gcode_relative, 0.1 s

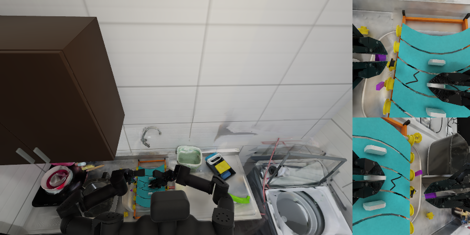R 377 148 82, -6 71 -71, 100 8 0, 8. L 414 285 125, 27 -3 -96, -95 -13 -27, 14. Camera -107 -14 1352, 70 -3 -72, -1 -100 3

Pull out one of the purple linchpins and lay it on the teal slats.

T1 G91 G1 X0.0 Y0.0 Z0.0 A0.0 B0.0 C0.0 S0.0
T2 G91 G1 X14.2 Y-9.6 Z9.8 A-4.0 B-0.6 C2.4 S0.0
